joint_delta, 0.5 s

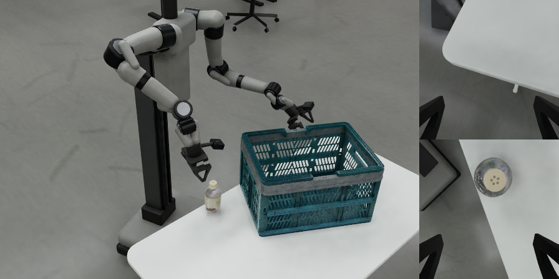R joints -27 98 -44 -118 33 33 -38, 376 -414 194, 11 11 -99, 76 -64 1, 89. L joints 6 14 -1 -97 0 41 0, 589 269 59, 73 11 -67, -3 -98 -19, 89. Torso joints 720. Base. Camera 1021 -1586 1250, -38 73 -56, 89 46 0

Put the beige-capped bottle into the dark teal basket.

B518503509
